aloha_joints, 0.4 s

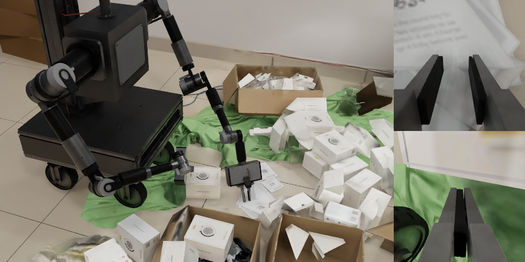R joints 124 -83 -152 -69 65 64 26, 276 53 70, -16 57 -81, 23 -77 -59, 0. L joints -118 -98 151 -45 -23 43 2, 587 39 20, 27 -33 -90, -79 -62 -1, 18. Camera 874 -1413 1387, -28 78 -56, 94 34 0
[-2.056, -1.710, 2.631, -0.791, -0.395, 0.742, 0.037, 0.22, 2.166, -1.456, -2.660, -1.211, 1.137, 1.109, 0.458, 0.00]

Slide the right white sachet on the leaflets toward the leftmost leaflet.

[-2.069, -1.710, 2.646, -0.795, -0.425, 0.792, 0.080, 0.22, 2.166, -1.456, -2.660, -1.211, 1.137, 1.109, 0.458, 0.00]
